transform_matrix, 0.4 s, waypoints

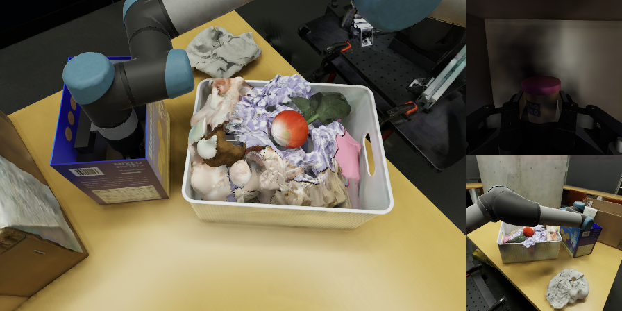R 848 -238 44, 1 3 -100, -59 -81 -3, 43. Camera 893 143 686, -30 -34 -89, -74 67 -1
matrix: 0.809 -0.588 0.014 0.848 -0.588 -0.808 0.027 -0.238 -0.005 -0.030 -1.000 0.044; gripper: 0.043

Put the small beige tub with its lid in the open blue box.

matrix: 0.808 -0.589 0.011 0.848 -0.589 -0.808 0.028 -0.238 -0.007 -0.029 -1.000 0.042; gripper: 0.003
